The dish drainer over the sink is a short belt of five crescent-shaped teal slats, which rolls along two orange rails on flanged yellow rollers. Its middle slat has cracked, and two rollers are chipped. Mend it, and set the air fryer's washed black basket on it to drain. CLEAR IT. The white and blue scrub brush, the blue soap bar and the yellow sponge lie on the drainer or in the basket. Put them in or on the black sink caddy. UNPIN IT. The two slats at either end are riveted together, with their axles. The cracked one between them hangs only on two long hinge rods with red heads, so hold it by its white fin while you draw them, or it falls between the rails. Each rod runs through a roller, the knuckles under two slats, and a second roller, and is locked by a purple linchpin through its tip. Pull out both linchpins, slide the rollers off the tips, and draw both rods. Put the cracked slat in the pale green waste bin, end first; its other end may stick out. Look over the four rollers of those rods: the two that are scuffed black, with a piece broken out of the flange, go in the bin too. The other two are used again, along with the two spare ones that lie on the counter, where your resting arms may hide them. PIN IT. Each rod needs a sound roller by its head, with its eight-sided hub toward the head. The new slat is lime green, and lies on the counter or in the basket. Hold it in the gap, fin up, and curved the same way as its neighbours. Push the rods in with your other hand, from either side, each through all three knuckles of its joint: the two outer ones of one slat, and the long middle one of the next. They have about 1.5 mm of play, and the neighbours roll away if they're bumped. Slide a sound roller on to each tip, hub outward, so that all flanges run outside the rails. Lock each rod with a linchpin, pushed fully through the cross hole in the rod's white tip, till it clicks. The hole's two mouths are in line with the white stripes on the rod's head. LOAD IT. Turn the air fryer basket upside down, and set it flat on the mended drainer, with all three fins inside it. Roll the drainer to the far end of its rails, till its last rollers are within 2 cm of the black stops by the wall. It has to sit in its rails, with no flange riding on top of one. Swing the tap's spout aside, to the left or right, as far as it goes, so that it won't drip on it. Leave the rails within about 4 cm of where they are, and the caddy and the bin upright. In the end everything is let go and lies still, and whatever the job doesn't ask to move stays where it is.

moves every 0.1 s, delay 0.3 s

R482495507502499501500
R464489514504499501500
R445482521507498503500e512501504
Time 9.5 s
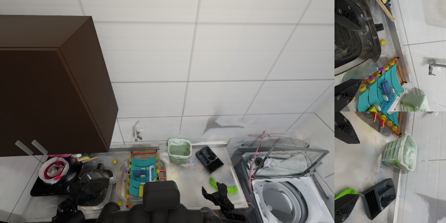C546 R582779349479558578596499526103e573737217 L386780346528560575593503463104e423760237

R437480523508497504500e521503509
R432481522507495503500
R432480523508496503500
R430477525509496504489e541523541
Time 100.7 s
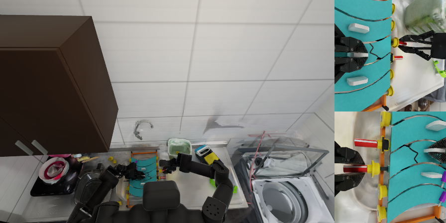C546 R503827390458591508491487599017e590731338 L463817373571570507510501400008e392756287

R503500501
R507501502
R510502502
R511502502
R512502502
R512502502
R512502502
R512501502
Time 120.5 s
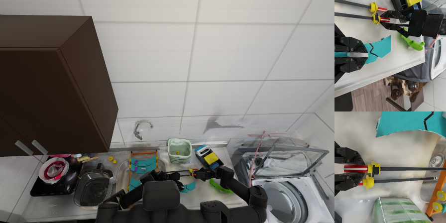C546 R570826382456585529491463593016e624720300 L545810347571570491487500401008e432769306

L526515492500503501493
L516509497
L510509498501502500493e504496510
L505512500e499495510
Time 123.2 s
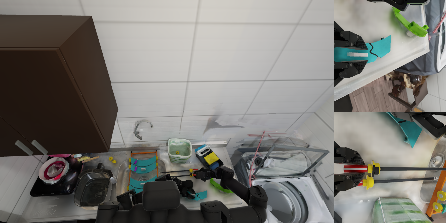C546 R569825380456586526491467594016e624719299 L562823340569570484478499402025e444768310

R475471495489500499490 L483446525502488500500
R464482492485500500490 L483445529501487500500e496492514
R461485493483499501490 L478460536501487500514e494491516
R471486496483500500490 L476472542502488500514
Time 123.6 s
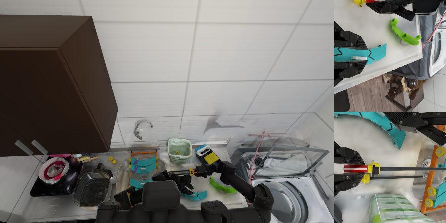C546 R567810379458589515492480598016e625715300 L556804347570571492489499401025e441767313

R484489503492501500490e491512514 L469495547501491501521
R494494505e497507503 L467507551501493500514
L469518544500495501509
L475519533
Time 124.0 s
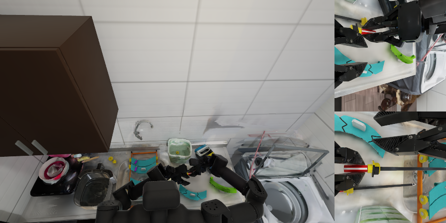C546 R554805377457590496491500600016e622719307 L548792362571570504505500400040e439764317

L487512516
L493505507e493496504
Le496497504
L498501501
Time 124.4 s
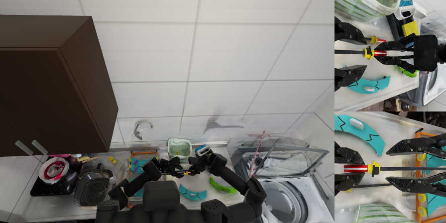C546 R555805377457590496492500600016e621720307 L538799376570571507509500400048e434763319

hold
hold
hold
hold
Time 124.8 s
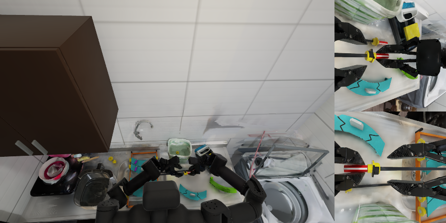C546 R554805377457590496492500600016e621720307 L539798376570571507509500400048e433762320

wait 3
L504511500
L509522500500501499500
L515527498
L518524498
L513513498500501500460
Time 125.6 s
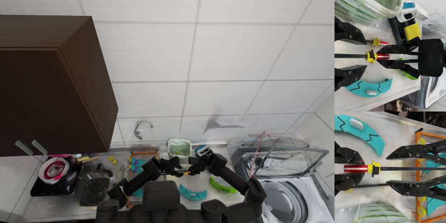C546 R554805377457590496492500600016e621720307 L540802377571571507509501400048e434763319

L506504498500501500460e501498503
L502500500500500500462
L500499500500500500473
L500500500499500499473
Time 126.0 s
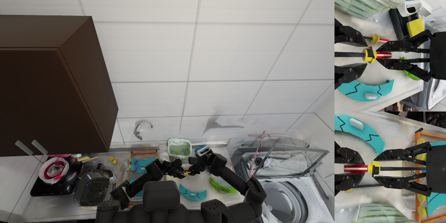C546 R555805377457590496492500600016e621720307 L544808376571571506508501400029e437764318

L501500499499500499473
hold
hold
hold
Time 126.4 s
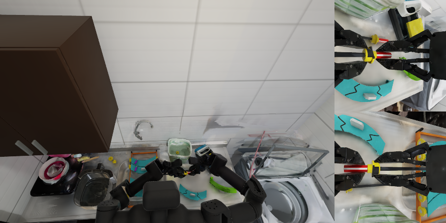C546 R555805377457590496492500600016e621720307 L544808376571570506508501400029e436763319

hold
R515500501 L484500498
R530500502 L469500497
R547502506 L454502498
R553502507 L448503498
R554502506 L446503497
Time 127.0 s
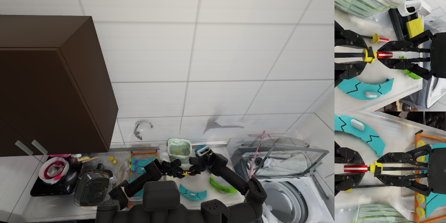C546 R557805377456590496490500600016e622719306 L542808375571570505507500400029e433763318

R553501505 L447503497
R544501505 L448502497
R536501504 L447502497
R520501502 L455502498
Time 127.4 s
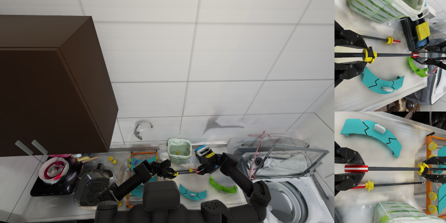C546 R578805379456590496491500600016e624716303 L520808374572570505507500400029e416763311

R509501501e499505499 L463503498
R503501500e499505499 L465501497
R501502500 L461501497
R502502500 L472502497
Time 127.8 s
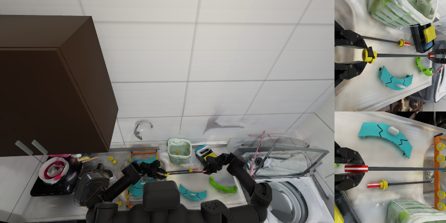C546 R586805380457590496492500600016e624716302 L505808373571570506508500400029e404760305

R502501501 L486502496500499501490e494500488
L500499485501495498490e498506477
L505498477501490497490
L512499455500485494490
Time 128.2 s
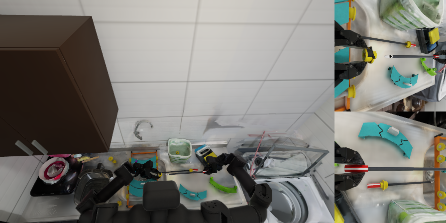C546 R587805379457590496492500600016e624717302 L493808372571570506508500400029e397757297

L517498444501481492490
L524501432500479491490
L528502431500477491490
L534505439501478490490e530493412
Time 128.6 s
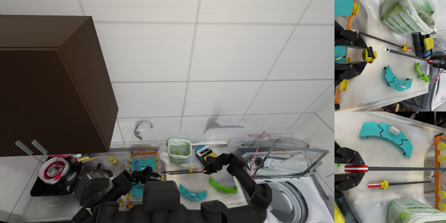C546 R587805380457590496492500600016e624717302 L497806360573564525530504405029e397759279

L539511446501478490490e537490423
L534527465501479492490
L529539480501480493490
L521550499503479494490
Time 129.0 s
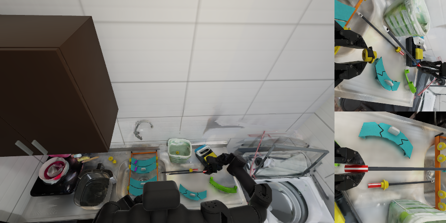C546 R587805380457590496492500600016e624717302 L508806341566552554561505421029e406759250

L521554507504480494490
L516545509503485497490
L513531508503490498490
L508516507502494498490
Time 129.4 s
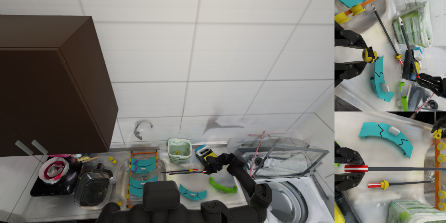C546 R587805380457590496492500600016e624717302 L516824339552542574582501442029e422761239

L505512503
L503508503501499499490e497507514
L502511501e494508517
L501510499500501501516
